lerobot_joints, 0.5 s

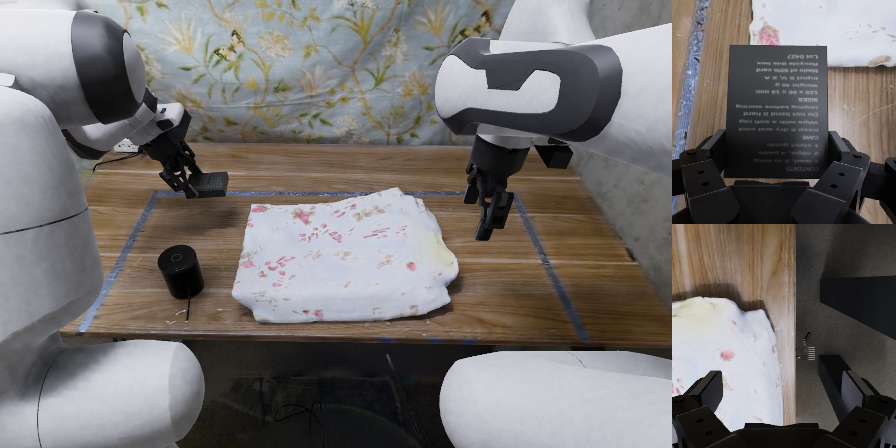R joints 1 -39 -1 -153 1 113 46, 329 -243 307, -3 4 -100, -100 3 3, 85. L joints 9 26 6 -107 -33 125 76, 620 325 146, 5 -40 -91, -100 -7 -2, 67. Camera -180 -13 766, 73 0 -68, 1 -100 1
{"right_j1.pos": 0.8, "right_j2.pos": -39.3, "right_j3.pos": -0.8, "right_j4.pos": -153.4, "right_j5.pos": 1.5, "right_j6.pos": 112.7, "right_j7.pos": 46.2, "right_grip.pos": 100, "left_j1.pos": 8.8, "left_j2.pos": 26.1, "left_j3.pos": 5.6, "left_j4.pos": -106.6, "left_j5.pos": -32.6, "left_j6.pos": 124.7, "left_j7.pos": 76.1, "left_grip.pos": 78}

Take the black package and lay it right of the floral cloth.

{"right_j1.pos": 8.5, "right_j2.pos": -20.4, "right_j3.pos": -2.1, "right_j4.pos": -140.6, "right_j5.pos": 17.1, "right_j6.pos": 119.8, "right_j7.pos": 43.9, "right_grip.pos": 100, "left_j1.pos": -0.9, "left_j2.pos": 8.9, "left_j3.pos": 0.2, "left_j4.pos": -127.7, "left_j5.pos": -31.1, "left_j6.pos": 133.2, "left_j7.pos": 64.2, "left_grip.pos": 31}
